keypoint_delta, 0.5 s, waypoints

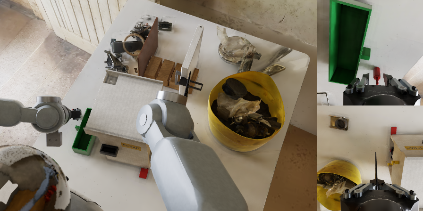R 46 839 357, 10 92 37, -97 1 25, 4. L -309 1128 546, 1 88 47, -100 0 2, 34. Camera 1156, 0 89 46, 100 0 0

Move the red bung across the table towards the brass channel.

R512450531495498504503498502 L500503502533501499465501500
